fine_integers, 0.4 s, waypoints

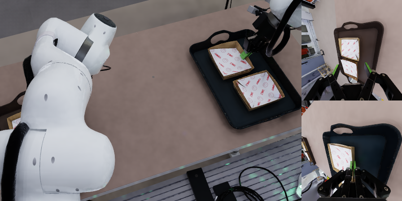R 505 -348 34, 0 54 -84, 2 -84 -54, 7. L 465 368 128, -9 58 -81, 11 -80 -59, 88. Camera -222 307 1134, 50 -19 -84, -34 -94 1
50456,-34834,3421,-25767,-207,-72,683,46527,36850,12797,-25122,-1711,759,8752

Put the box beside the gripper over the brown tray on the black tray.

50496,-35175,4207,-25775,-200,-85,1739,46570,36875,12725,-25168,-1760,722,8759
